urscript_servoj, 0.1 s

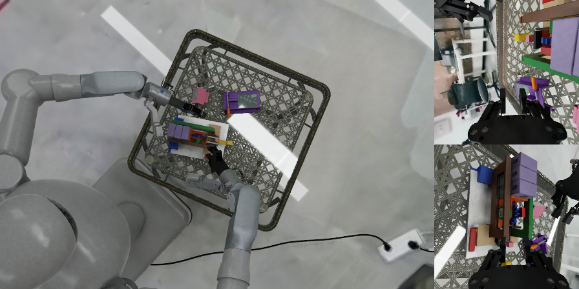R joints 98 49 -125 -86 20 -30 26, 469 -99 158, 13 73 -67, 63 46 63, 25. L joints -66 40 86 -78 24 -27 -11, 544 22 160, 38 -81 -45, -18 41 -89, 20. Camera 414 -191 1491, 7 7 -99, 71 -70 0
servoj([1.7088, 0.8495, -2.1838, -1.5038, 0.3493, -0.5170, 0.4606]) # right
rq_move(164) # right
servoj([-1.1494, 0.6969, 1.4973, -1.3602, 0.4176, -0.4698, -0.1985]) # left
rq_move(181) # left

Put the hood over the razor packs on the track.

servoj([1.6853, 0.9204, -2.1860, -1.5669, 0.4310, -0.4493, 0.4168]) # right
rq_move(162) # right
servoj([-1.1121, 0.6785, 1.4758, -1.3312, 0.2953, -0.4176, -0.2280]) # left
rq_move(186) # left
